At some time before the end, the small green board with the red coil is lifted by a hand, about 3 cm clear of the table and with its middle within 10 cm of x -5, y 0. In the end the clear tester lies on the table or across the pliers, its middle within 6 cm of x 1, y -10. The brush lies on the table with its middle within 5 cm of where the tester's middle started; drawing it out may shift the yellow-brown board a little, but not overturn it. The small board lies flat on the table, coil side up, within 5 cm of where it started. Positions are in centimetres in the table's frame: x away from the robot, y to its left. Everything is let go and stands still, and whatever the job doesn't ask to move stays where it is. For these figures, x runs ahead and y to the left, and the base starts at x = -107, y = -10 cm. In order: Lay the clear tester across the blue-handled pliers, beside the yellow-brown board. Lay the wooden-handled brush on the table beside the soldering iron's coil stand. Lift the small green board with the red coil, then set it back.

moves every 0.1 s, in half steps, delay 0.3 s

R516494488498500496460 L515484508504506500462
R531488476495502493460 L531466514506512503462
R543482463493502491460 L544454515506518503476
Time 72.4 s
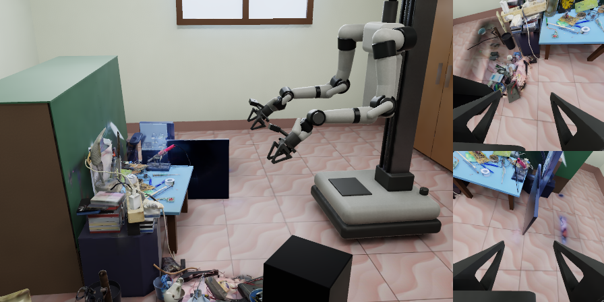C520 R530656775426568504485478597089e647601779 L544652634427565480491520598089e660601658

R551486460493502489474 L557460515506520499500
R551488460493502489490 L554462517506520499500
R551486462493502489500e532518470 L550458516508520501500
R551484460493504489500e533518464 L552458518508520501500
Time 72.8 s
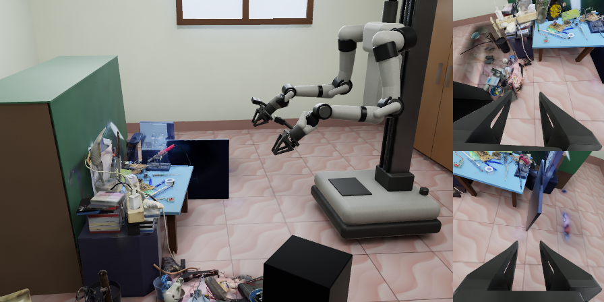C520 R536653770430572502485482597035e650603778 L548643638424564490499515599049e667601654

R550484456491504489500 L552460518506518499500
R549482460491502489500 L552460522508520499500
R551480460491502489500 L551456524508520501500
R549482462493504489500e525512461 L550460522506518501500
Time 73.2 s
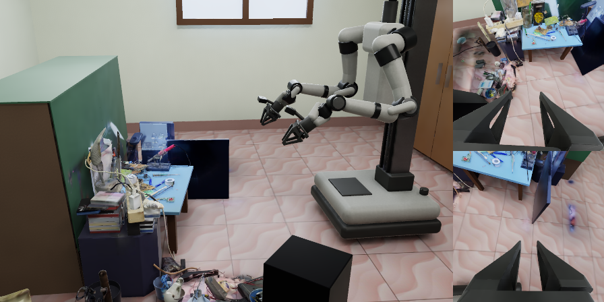C520 R546650763437578501485487598028e656606774 L558634641423563505513508599050e679600648

R545484461493504491500e523510456 L538474521506514499500
R539486464493502491500 L527484511504510498500
R534488472495502493500 L519488508502508500500
R526488483497502496500 L517490508500506500500e516486484
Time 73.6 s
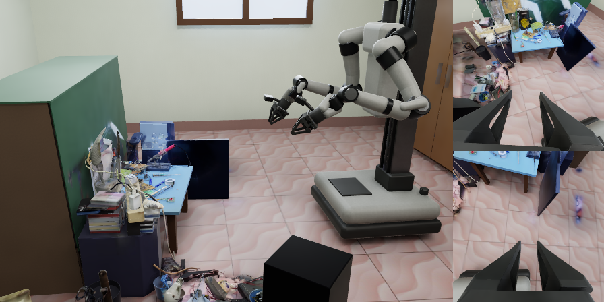C520 R556647755444583498486493599028e660608769 L567625646424562518525502597050e688598645

R522490485497502496500 L513492508500506500500e512486483
R513494492 L508494499
R509494491 L502496498
R511494493498502498500e509502479
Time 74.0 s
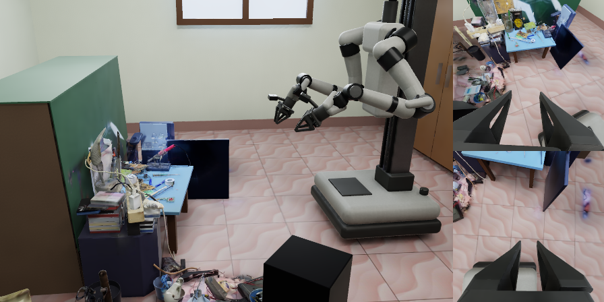C520 R562645750448585495486497599028e663609764 L571622648425562525530499595050e691597643

R513494490e509502477
R512492485
R513492490496502498500 Le502488486
R513494493 Le502488484
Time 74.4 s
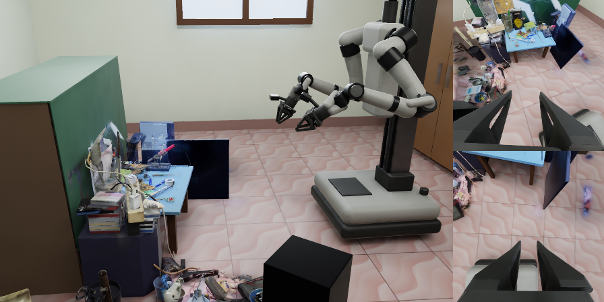C520 R564645748450586496487497599028e664609762 L571622647425562524531499595050e692596642

R504494497
R502496498
hold
hold
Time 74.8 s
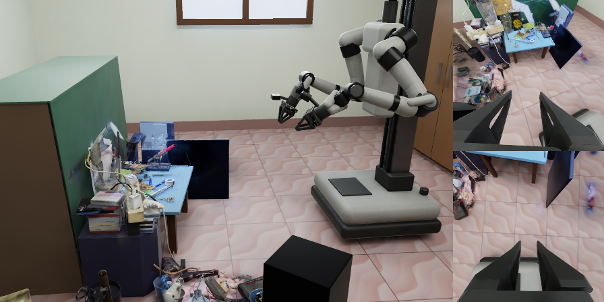C520 R566644746451587494487500599028e665609760 L571621648425561525532500595050e692595640

hold
R502496502
hold
hold
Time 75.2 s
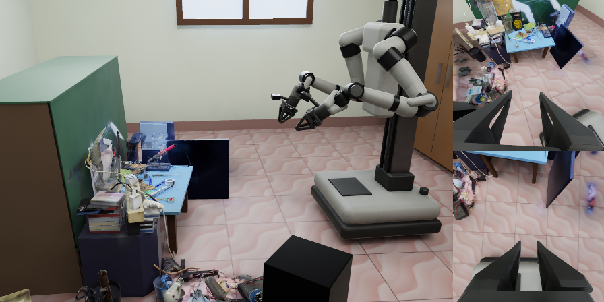C520 R566644746451587494487500599028e665609760 L571621648425561524531500595050e692595640

B505501501
B510501501
B515502500
B518503500
B519504500
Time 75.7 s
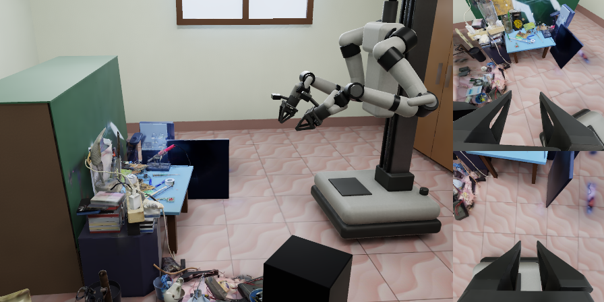C520 R566643746451587494487500599028e664609759 L571621648425561524531500595050e691594640

B519504500
B519504500
B518504500
B518504500
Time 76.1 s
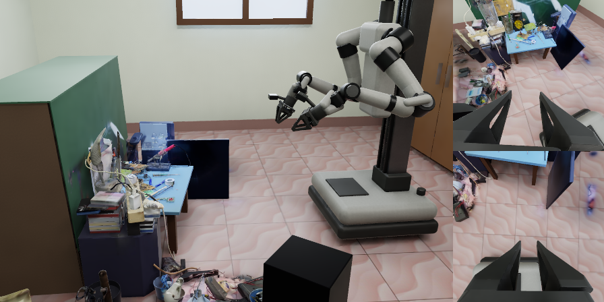C520 R562643745451587494488500599028e661609759 L567621647425562524531500595050e687594639

B518504500
B519503500
B519503500
B519503500
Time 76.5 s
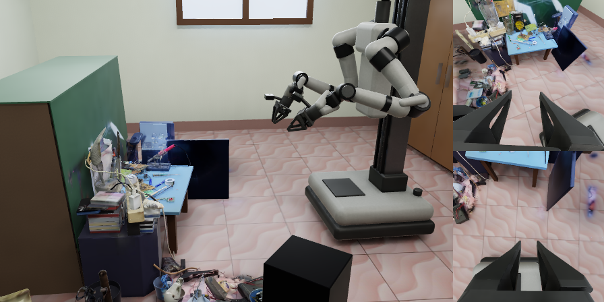C520 R558643744451587494488500599028e656609757 L562621645425562524531500595050e683594638

B519504500
B519504500
B519504500
B519504500
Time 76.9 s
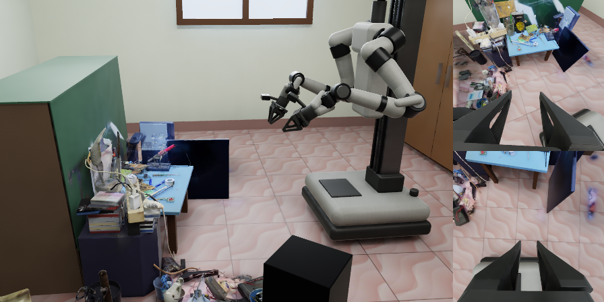C520 R553643742451587494488500599028e651609756 L557621644425562524531500595050e678594637

B519504500
B519504500
B519504500
B518504500
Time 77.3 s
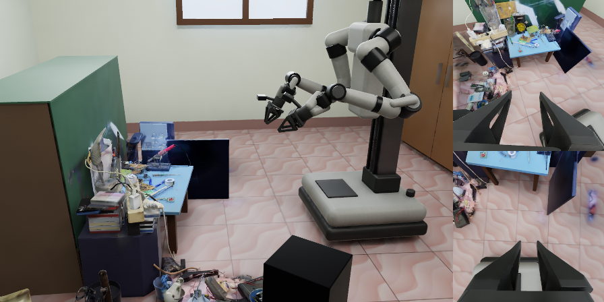C520 R548643741451587494488500599028e646609755 L552621643425562524531500595050e673594635

B518504500
B518504500
B519504500
B519503500
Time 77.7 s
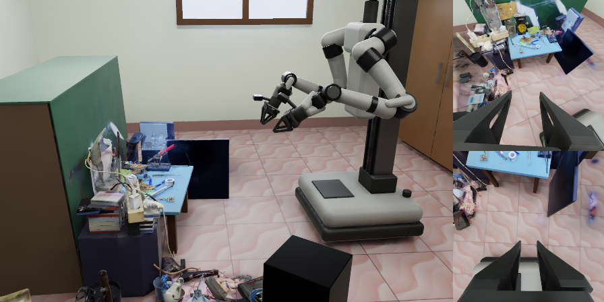C520 R543643740451587494488500599028e641609753 L548621641425562524531500595050e668594634

B519503500
B519503500
B519504500
B519504500
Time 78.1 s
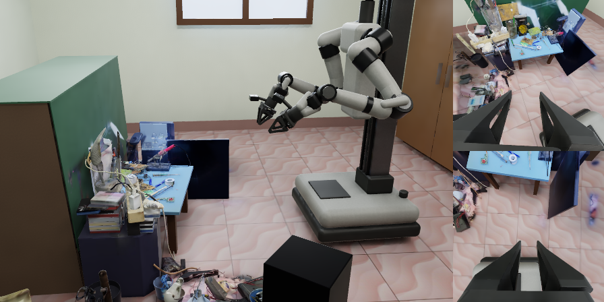C520 R538643738451587494488500599028e637609752 L543621640425562524531500595050e664594633

B519504500
B519504500
B519504500
B519504500
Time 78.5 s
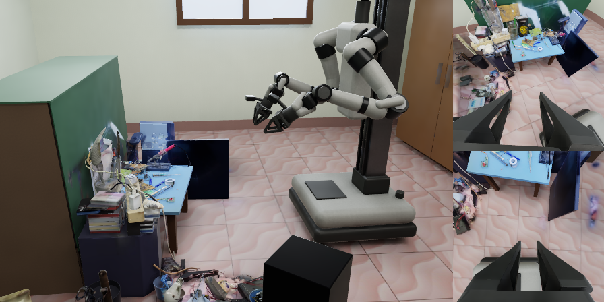C520 R534643737451587494488500599028e632609751 L538621639425562524531500595050e659594631

B518504500
B518504500
B518504500
B519504500
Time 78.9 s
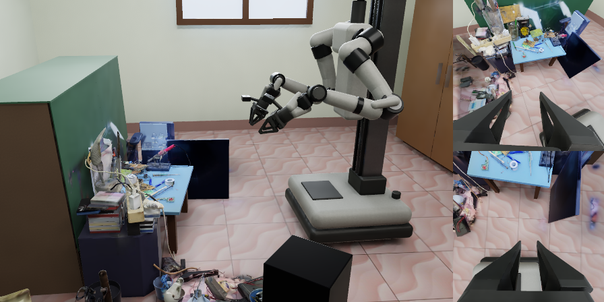C520 R529643736451587494488500599028e627609749 L533621637425562524531500595050e654594630

B519504500
B519504500
B519503500
B519503500
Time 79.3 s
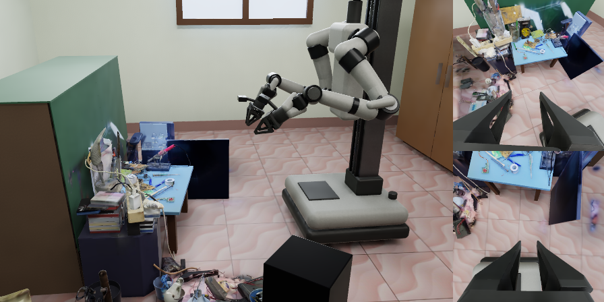C520 R524643734451587494488500599028e622609748 L529621636425562524531500595050e649594629

B519503500
B519504500
B519504500
B519504500
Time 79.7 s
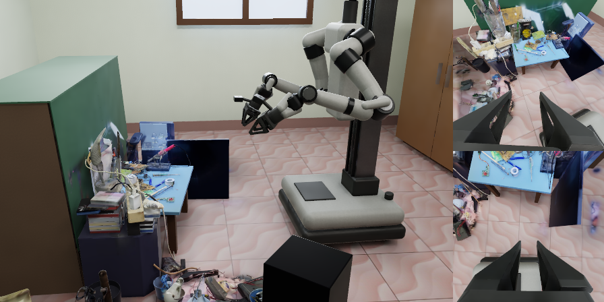C520 R519643733451587494488500599028e618609747 L524621635425562524531500595050e644594627

B519504500
B519504500
B518504500
B518504500
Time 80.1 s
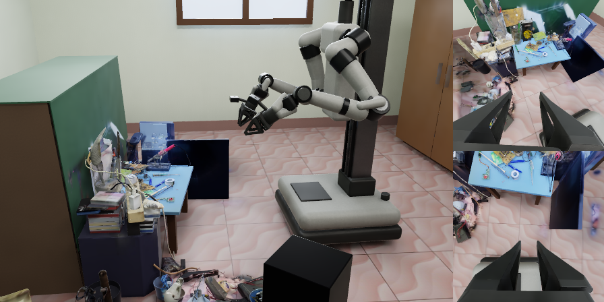C520 R514643732451587494488500599028e613609745 L519621634425562524531500595050e640594626

B518504500
B519504500
B519504500
B519504500
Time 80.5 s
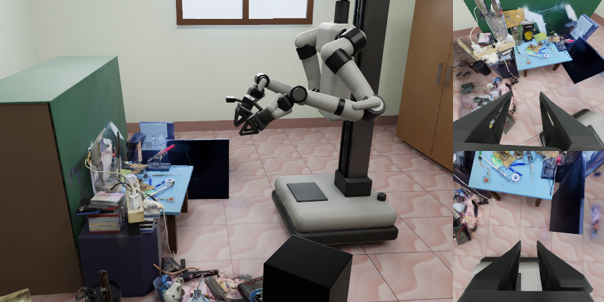C520 R510643731451587494488500599028e608609744 L514621632425562524531500595050e635594625

B519504500
B519503500
B519503500
B519503500
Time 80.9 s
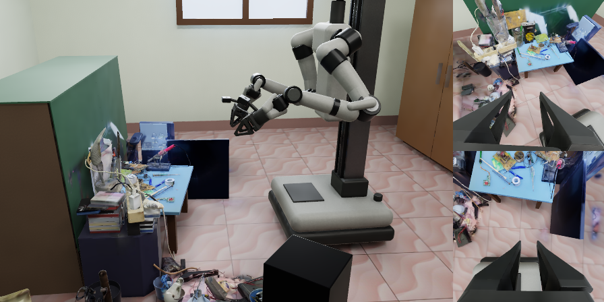C520 R505643729451587494488500599028e603609743 L509621631425562524531500595050e630594623

B519504500
B519504500
B519504500
B519504500
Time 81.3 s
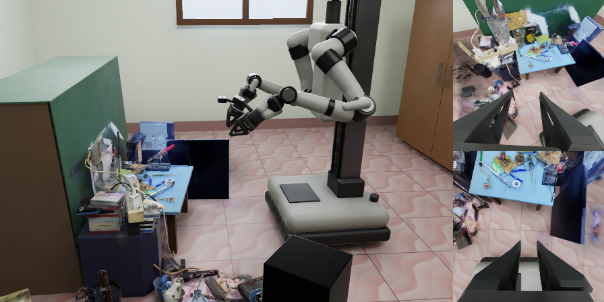C520 R500643728451587494488500599028e598609742 L505621630425562524531500595050e625594622

B518504500
B518504500
B518504500
B519504500
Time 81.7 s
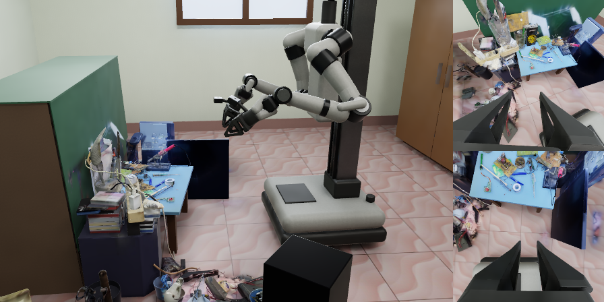C520 R495643727451587494488500599028e594609740 L500621628425562524531500595050e620594621

B519504500
B519504500
B519504500
B519504500
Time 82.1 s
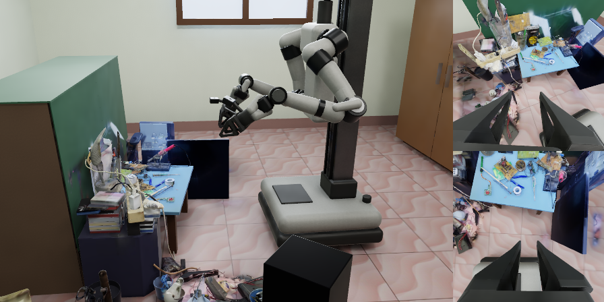C520 R491643725451587494488500599028e589609739 L495621627425562524531500595050e616594619

B519503500
B519503500
B519503500
B519504500
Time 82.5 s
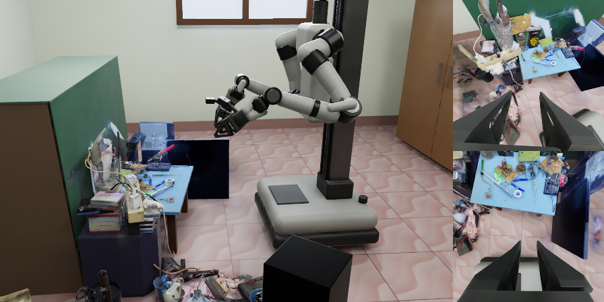C520 R486643724451587494488500599028e584609738 L490621626425562524531500595050e611594618

B518504500
B518504500
B518504500
B519504500
